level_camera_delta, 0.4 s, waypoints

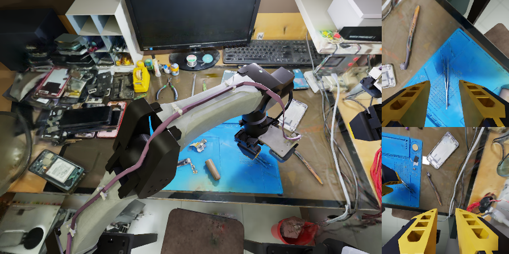R 369 369 192, -3 97 24, 99 0 11, 27. L 180 491 203, 33 91 -26, -74 8 -67, 46. Camera 552, -4 87 49, 100 4 0

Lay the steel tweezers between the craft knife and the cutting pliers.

R500500500500500500501 L497546498494496507489
